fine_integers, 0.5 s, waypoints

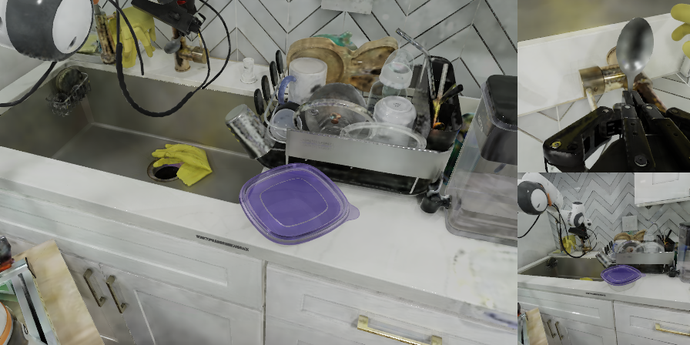R 631 475 378, 21 45 -87, -48 82 31, 5. Camera 171 -470 813, 44 59 -67, 80 -60 0
63133,47486,37797,-6357,26897,5760,535

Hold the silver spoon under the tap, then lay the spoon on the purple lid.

66194,47400,36969,-6470,26908,5877,0
